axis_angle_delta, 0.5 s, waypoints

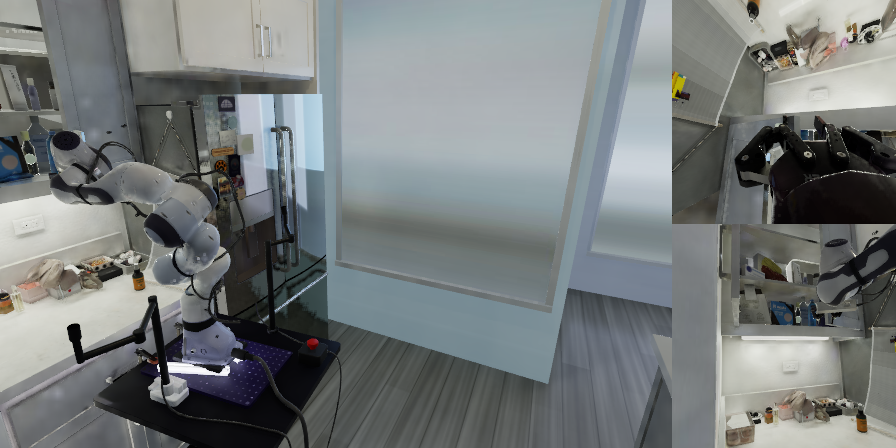R 493 17 531, 70 -47 -54, 54 84 -2, 52. Camera -919 965 826, 35 -89 -31, -93 -37 0

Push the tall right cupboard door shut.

position: 8.6 1.3 1.0; rotation: 0.91 -0.15 0.39 1.8; gripper: 5.2
